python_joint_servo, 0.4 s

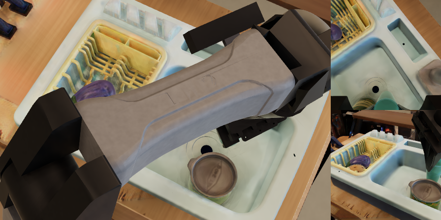R joints -31 114 102 -79 -25 -87, 332 -165 103, 20 37 -91, 82 -56 -5, 36. Camera 55 -202 791, 35 18 -92, 46 -89 0
arm.servo_j([-0.545, 1.993, 1.773, -1.383, -0.433, -1.510])
arm.gripper.move(0.036)

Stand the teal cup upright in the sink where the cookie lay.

arm.servo_j([-0.606, 2.079, 1.774, -1.292, -0.432, -1.590])
arm.gripper.move(0.026)
